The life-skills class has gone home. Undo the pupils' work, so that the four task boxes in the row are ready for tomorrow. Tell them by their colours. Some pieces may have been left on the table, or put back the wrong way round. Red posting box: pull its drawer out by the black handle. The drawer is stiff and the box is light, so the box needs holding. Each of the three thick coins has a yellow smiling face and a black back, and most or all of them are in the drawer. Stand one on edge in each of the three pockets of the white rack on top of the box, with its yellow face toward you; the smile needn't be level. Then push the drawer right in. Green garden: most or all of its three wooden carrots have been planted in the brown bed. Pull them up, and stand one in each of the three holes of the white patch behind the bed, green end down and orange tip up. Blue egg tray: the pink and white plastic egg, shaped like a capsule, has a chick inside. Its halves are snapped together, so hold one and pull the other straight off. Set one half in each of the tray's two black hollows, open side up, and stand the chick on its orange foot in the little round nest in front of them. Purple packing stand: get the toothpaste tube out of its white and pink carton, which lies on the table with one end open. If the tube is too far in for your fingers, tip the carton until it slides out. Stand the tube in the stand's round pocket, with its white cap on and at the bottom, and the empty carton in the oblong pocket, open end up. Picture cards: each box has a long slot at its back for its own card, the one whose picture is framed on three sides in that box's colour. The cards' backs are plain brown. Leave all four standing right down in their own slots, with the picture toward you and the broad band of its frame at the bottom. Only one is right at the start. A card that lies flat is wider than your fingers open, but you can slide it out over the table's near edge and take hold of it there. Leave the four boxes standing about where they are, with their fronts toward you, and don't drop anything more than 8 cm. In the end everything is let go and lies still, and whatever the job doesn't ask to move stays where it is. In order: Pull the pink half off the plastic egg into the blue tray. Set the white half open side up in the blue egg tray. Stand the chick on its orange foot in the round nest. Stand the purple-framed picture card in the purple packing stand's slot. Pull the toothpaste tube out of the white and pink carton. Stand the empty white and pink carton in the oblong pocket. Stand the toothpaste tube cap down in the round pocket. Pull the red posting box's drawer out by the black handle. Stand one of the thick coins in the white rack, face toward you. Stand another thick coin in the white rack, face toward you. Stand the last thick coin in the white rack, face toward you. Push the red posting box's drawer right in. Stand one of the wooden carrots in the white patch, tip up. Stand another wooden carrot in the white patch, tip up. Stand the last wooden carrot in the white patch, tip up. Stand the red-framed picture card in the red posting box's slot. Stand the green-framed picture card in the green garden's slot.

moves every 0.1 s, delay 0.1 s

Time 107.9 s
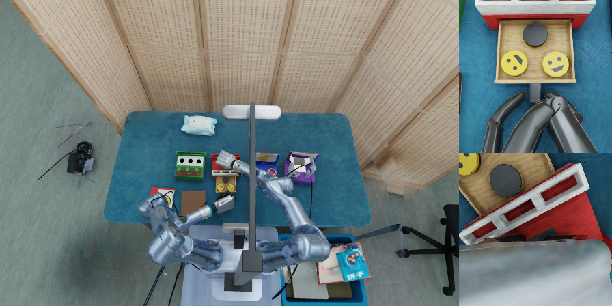C562 R495826404502600499412502547022e551731341 L495830363499587550600500502025e426749329

R518459490501507511500 L501468501493497498500
R526473484500510513500 L501479508491496498507
R527483483501510513500 L501493512489495498507
R524490483500508512500 L500499513490495499505
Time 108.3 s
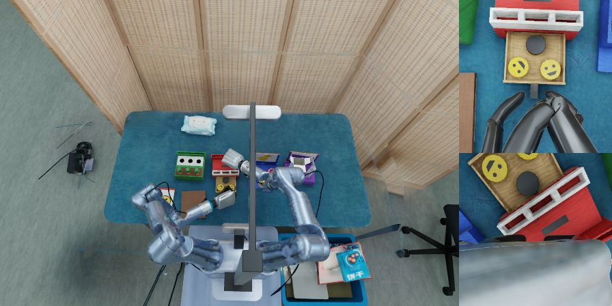C562 R503816398489599501417490555022e558721345 L496822365499592540600498507028e423740333

R524488485501508512505 L501498513491495499507
R526487484502509512505 L501498513489495498506
R525489485501508511500 L501498513490495498500
R526489485501508511500 L501498514491495499506
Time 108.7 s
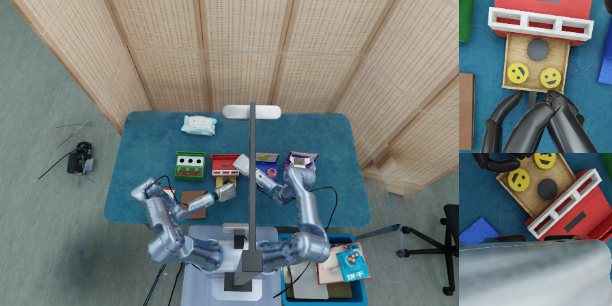C562 R514812389472596504428476565022e570724344 L495822371498597524599498516033e424733337

R528489484501509512500 L502498513489495498506
R526491484501508511500 L502498513490496498500
R526490484501508510505e530515489 L500501514491496499506
R527489482501508511505e531516486 L500504515491495499506
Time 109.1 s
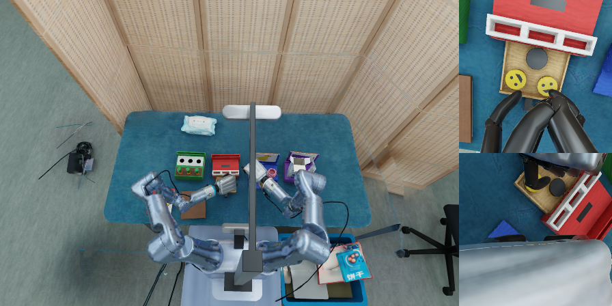C562 R524809382460591508438467571022e579729341 L496821376500599510597498523037e426728340

R526490485501508511500 L500504516492496499500
R524491487502508510500 L499507512495498500500
R520493487501506509500 L499509508
R517494488501505507500 L500509504
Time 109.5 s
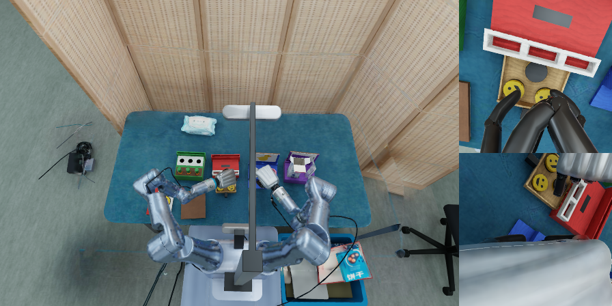C562 R535806375447583514453457577022e590735335 L495824382500600501596500528039e428726341

R515494492501505505500 L500508503499500500500
R511495494501504504500 L499507502
R509496495501503504505 L499504500
R507496496501502503505 L500502499
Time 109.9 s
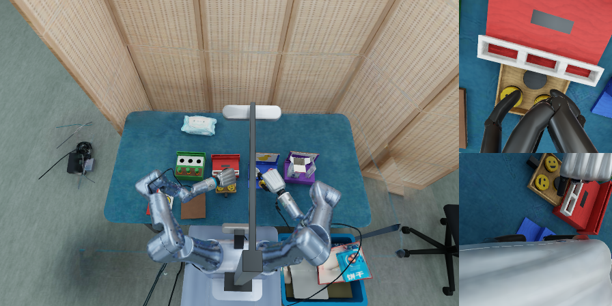C562 R539804371442580517460454579023e594738332 L496826383500600500596500528039e429728341

R507496497501502502500
R507496498501502503500 L500501498
R507497497500502503500 L500501498
R507497497
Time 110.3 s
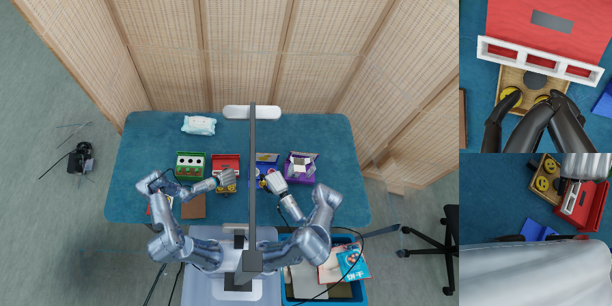C562 R541804370440578519463453580024e596740330 L496826383500600500596500528039e429728341

R505497499501501502500
R503497501
R501498502
R500498502
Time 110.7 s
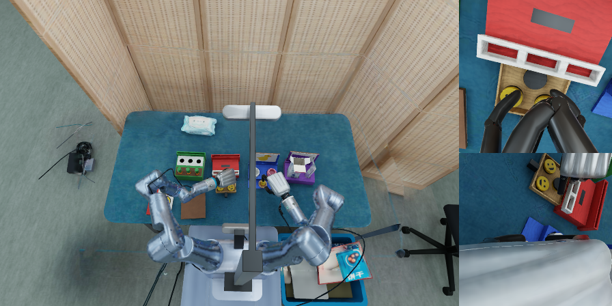C562 R543803369439577519465452581024e597740329 L495827383500600500596500528039e429728341

R501498502
R501498502
R501498501
hold
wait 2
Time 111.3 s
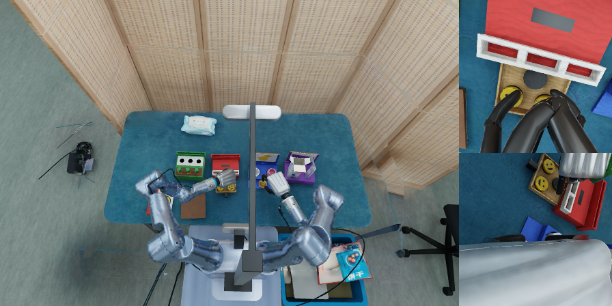C562 R543803369439577520465451580024e597740329 L495827383500600500596500528039e429729341

hold
L499506502
L499510504
L498510505
L499507504
L499506504
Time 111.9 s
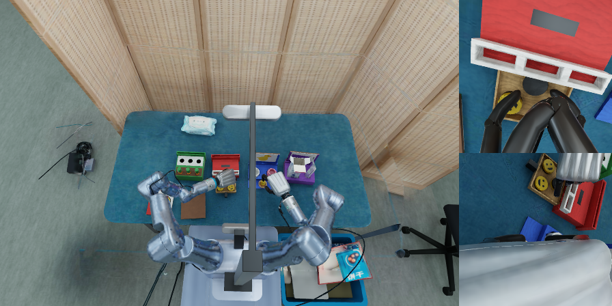C562 R543803369439577520465451580024e597740329 L495830384500600500596500528039e430731341

L499506504
L499506504
L499506503
L500504503
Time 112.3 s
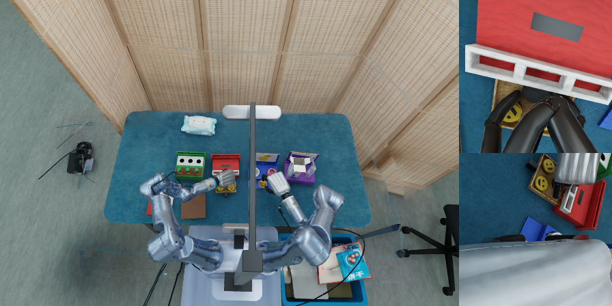C562 R543803369439577520465451580024e597740329 L495833385500600500596500528039e431733341

L500501502
hold
L500499501500500499482
L500499501500500499482
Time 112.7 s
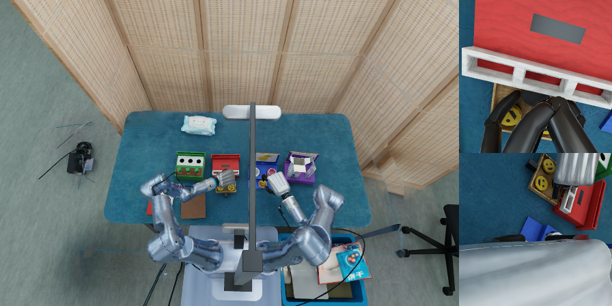C562 R543803369439577520465451580024e597740329 L495834385500600499596500528038e432734340

L500499502501500500494
L501499501500500500495
L501499500500500500495
L501499500500500500495
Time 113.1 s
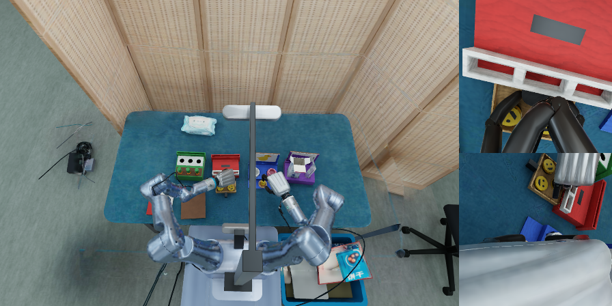C562 R543803369439577520465451580024e597740329 L495834385500600500596500528035e432734340

L500499501500500500505
hold
hold
hold
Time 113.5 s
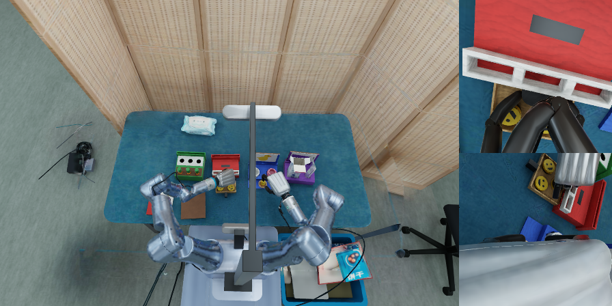C562 R543803369439577520465451580024e596740330 L495833386500600500596500528034e431732341

hold
R491495496 L500490500
R483490492 L500479500
R472487491500500501496 L505471499496498498500
R467489490 L509468497492497497500
R477493493 L507479498494499498500
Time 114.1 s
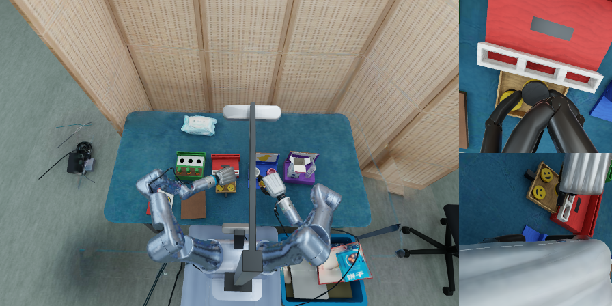C562 R534799366440577521465451580024e594741330 L496823385502600494596500530034e430725342

R487504500e500506496 L510490496491498498500
R491512506e500509494 L515495491485497497500
R493510503 L521490492484496495500
R497503501 L519490494484497496500
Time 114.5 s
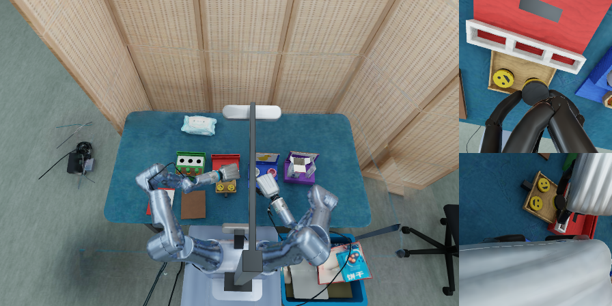C562 R530801366439577520465451580024e592744330 L501820382508597478594500534034e432719344

L518492493484497496500
L518492494485497497500
L518492492484497496500
L518492494485498496500
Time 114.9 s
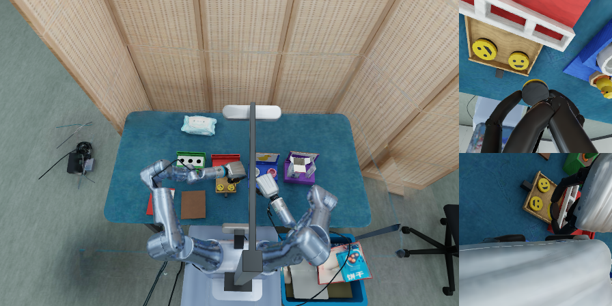C562 R530801366439577521466451580024e592744330 L511815378519585451591503541034e439714346

L517494493485498497500
L518493492485499497500
L518493492486499496500
L516495493487499496500
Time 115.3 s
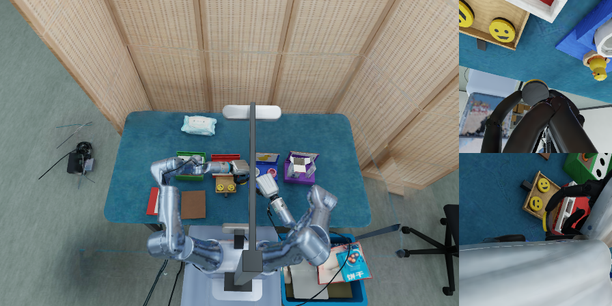C562 R530801366439577520466451580024e592744330 L518812375526571435589507544034e448711348

L510497494491499498500
L508498495494500499500
L509497495492499498500
L508498495493499498500
